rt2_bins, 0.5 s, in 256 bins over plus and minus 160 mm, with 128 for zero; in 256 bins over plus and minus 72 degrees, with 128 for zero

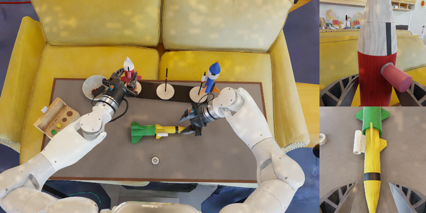R 436 -95 253, -9 59 -80, 99 11 -4, 44. L 601 137 411, 92 -37 -13, -38 -93 0, 42. Camera -14 3 1459, 41 0 -91, 5 -100 2

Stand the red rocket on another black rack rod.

0 128 128 128 128 128 128 117 128 128 118 128 128 128 255
